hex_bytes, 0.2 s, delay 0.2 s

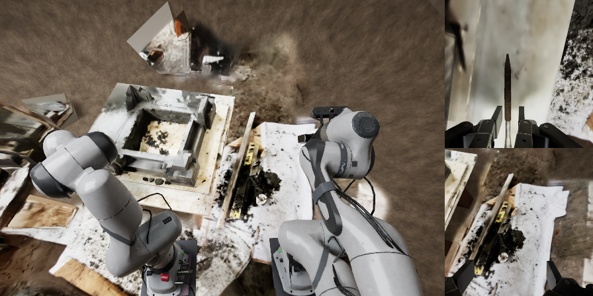R 334 797 534, -2 88 47, 100 0 3, 88. L -679 1175 526, 1 100 -1, -2 -1 -100, 24. Camera 1192, -2 84 54, 100 2 0

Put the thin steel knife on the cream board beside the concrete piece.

800800800800800800000800800800800800800B9D
